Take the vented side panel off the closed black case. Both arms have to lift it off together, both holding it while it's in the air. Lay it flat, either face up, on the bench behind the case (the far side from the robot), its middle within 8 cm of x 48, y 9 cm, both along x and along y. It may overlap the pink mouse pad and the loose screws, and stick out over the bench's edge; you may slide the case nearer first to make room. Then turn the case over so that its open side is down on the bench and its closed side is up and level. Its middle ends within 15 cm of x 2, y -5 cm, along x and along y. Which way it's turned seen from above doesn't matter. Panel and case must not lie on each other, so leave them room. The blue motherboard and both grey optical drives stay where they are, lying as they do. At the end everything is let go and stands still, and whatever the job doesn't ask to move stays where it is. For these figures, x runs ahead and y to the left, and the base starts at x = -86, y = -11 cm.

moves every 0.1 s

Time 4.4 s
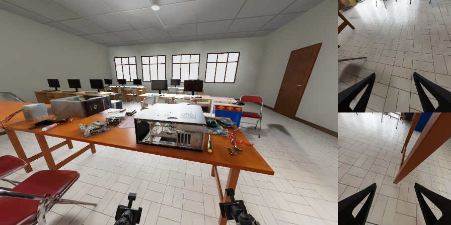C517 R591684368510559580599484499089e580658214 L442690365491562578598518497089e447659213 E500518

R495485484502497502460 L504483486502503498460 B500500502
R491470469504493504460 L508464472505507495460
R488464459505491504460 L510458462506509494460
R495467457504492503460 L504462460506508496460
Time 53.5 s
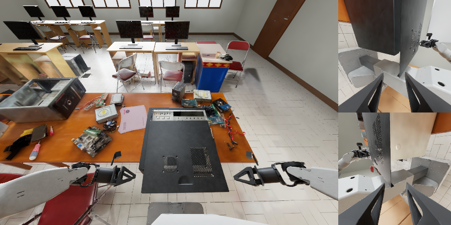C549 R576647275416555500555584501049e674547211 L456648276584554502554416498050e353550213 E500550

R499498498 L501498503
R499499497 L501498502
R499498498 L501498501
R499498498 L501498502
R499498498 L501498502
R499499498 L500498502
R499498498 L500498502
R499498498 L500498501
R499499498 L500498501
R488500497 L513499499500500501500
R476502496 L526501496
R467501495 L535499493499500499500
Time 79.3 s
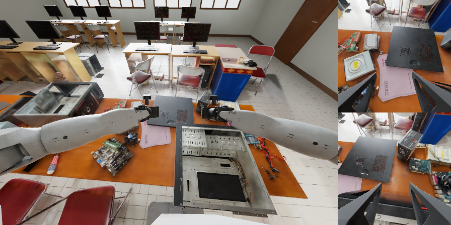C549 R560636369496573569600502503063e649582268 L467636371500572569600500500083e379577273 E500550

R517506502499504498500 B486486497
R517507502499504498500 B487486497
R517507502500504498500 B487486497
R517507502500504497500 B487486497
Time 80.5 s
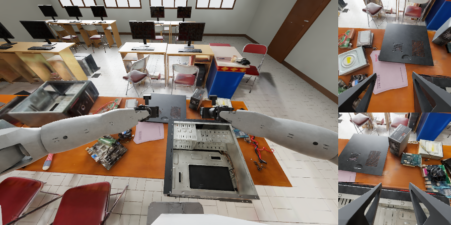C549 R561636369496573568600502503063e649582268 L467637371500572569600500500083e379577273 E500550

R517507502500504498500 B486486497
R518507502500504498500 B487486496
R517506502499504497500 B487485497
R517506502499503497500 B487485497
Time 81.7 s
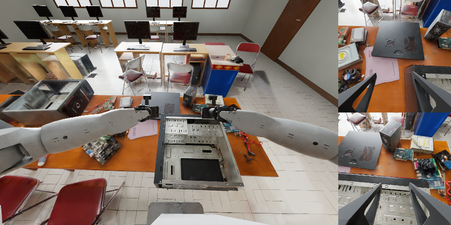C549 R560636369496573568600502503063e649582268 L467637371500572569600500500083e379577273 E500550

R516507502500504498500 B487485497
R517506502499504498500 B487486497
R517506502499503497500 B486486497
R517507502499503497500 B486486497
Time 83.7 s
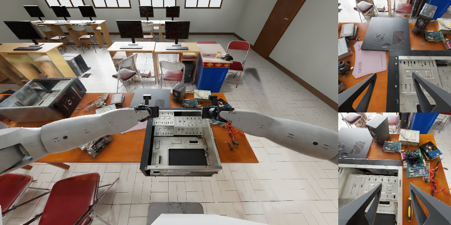C549 R560636369496573568600502503063e649582268 L467637371500572569600500500083e379577273 E500550

R517506502500503498500
R517507502500504498500
R517507502499504497500
R517506502499504497500
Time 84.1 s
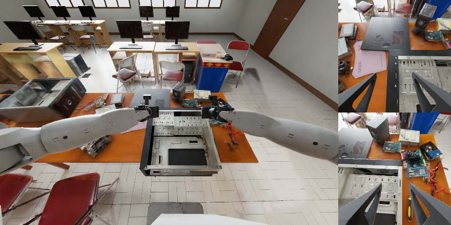C549 R560636369496573569600502503063e649582268 L467637371500572569600500500083e379577273 E500550

R518513507497504498500 L499506504498500500500
R520521510495504498500 L499512507496500500500
R521525513495505497500 L497516510495500500500
R519525512495504497500 L501516509495500499500
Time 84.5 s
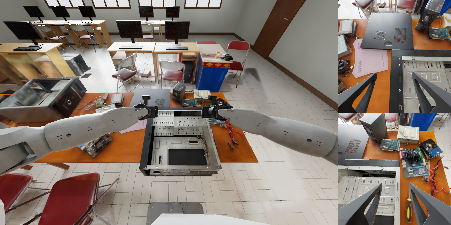C549 R562641373498576565600501502063e647583270 L464641374499576565600501501083e380578274 E500550

R517525511494504498500 L501514508496500500500
R517523509495504498500 L500512508497500500500
R518519508496504498500e498495505 L501509506497500500500
R516518504496503498500e500493504 L501508504
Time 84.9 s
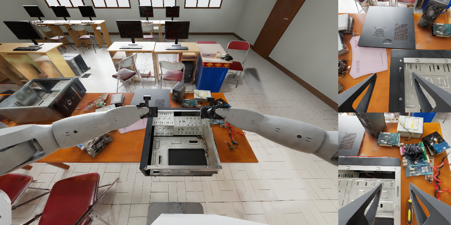C549 R563647375498580561600502501063e645584273 L464646376499579561600501501083e382579276 E500550

R517512505498504498500 L501507502498500500500
R516504507500504498500 L502504500
R516508504499503498500 L501504500
R516512503498503497500 L501505501499501499500
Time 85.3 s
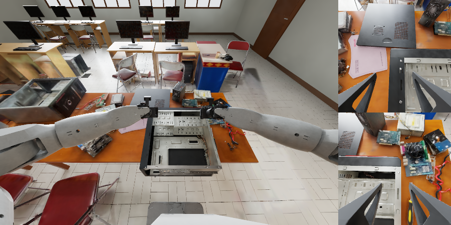C549 R563650376498581559600502501063e644583274 L464648376499580560600501501083e383580277 E500550

R517510502499503497500e502493502 L501504501
R516511502499503498500e502493502 L500504501
R517509504499504498500 L501505501499500500500
R518506506499504498500 L501504501
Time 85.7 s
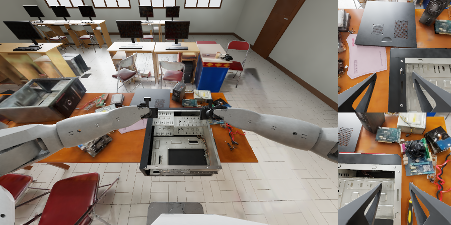C549 R563652375498582558600501502063e644582275 L463650377499581559600500501083e383580277 E500550

R516506503499504498500 L502502500
R516505502499504498500
R516505502500503498500
R517505502500503498500
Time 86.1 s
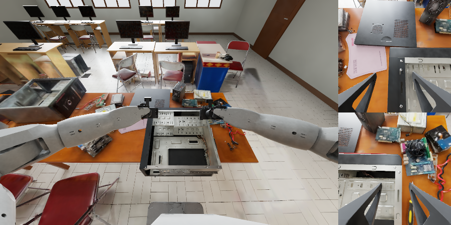C549 R563653376498582557600502501063e643582275 L464651377499581559600500501083e384580277 E500550

R517505502500503497500
R518505502500504497500
R518505502500504497500
R517506502499503498500
R517506502499503498500
R518505502500504497500
R518505502500504497500
R517505502500503498500
R517505502500503498500
R517506502499504497481 L502500500500500500479
R517506502499504497481 L504501500500500500479
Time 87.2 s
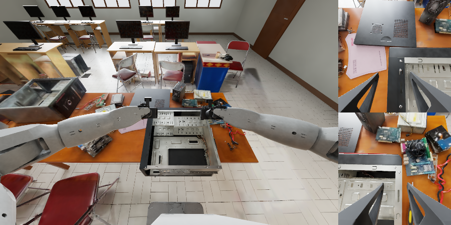C549 R563653376498582557600502501048e643582275 L464651377499581559600500501067e384581277 E500550

R517506502500503498460 L503501500500500500460
R517506502500503498460 L502500500500500500460
R518506502500503497471 L499499500500499500460
R513506501500502499487 L499499500500499500462
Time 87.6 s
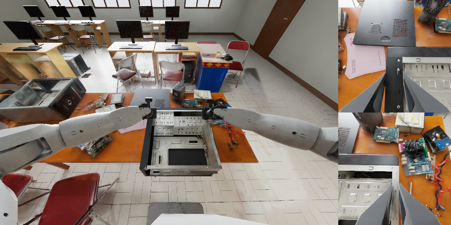C549 R564653376500582557600500500014e644582275 L465651377500581558600500500039e384581278 E500550

R513505502500503499486 L499499500500500500462
R513505502500503499486 L500499500500500500462
R513502502 L499496500501500500490
R513498502502502499490 L500492500502500500490
R513496502503502499490 L499489501503499500490
R512493502504502499490 L502487500504500500490
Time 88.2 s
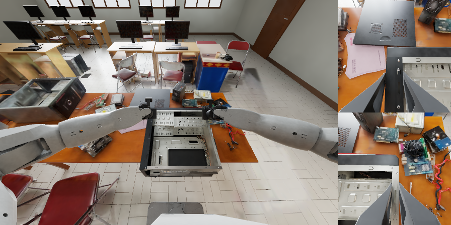C549 R564653375500582558600500500014e644582275 L465651376499581559600501500039e384581277 E500550

R510489503505502499490 L502486500505500500490
R510486505506502499490 L501484502505500500490
R510483507506502499490 L501481505506500499490
R511481510507502499490 L501478507506500499490
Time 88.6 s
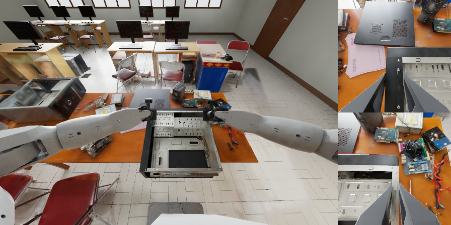C549 R565652373500581559600500500014e645582274 L466650374499580560600501500039e383581276 E500550

R511474511510502499490 L501471508510500500490
R511468512513503499490 L501465509513500500490
R510463513516502499490 L501460510515500500490
R512462515516502499490 L500459512515499500490
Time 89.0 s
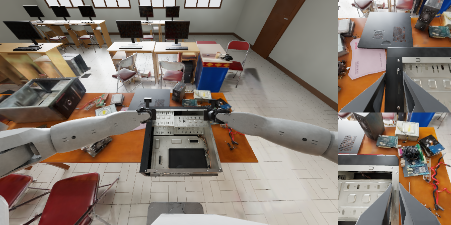C549 R564646372500574567600500500014e648580271 L465645373499573568600501500039e381580274 E500550

R511458516518502499490 L499455513517500500490
R509454516520502499490 L499451515519500499490
R507451516521502499490 L498448516520500500490
R506451516521502500490 L498447516520500500490
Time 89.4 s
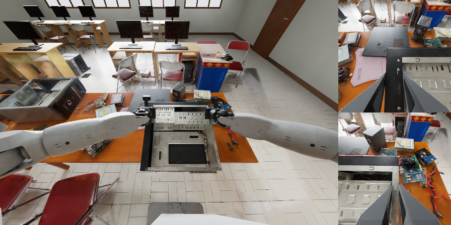C549 R564637373500562579600500500014e650579269 L465635374500560580600501500039e378578271 E500550

R506449515521501500490 L498446516520500500490
R506448515522501499490 L498445516521500500490
R507447521524501499490 L498443522523500499490
R507444528526501499490 L498442528525500499490e501502499
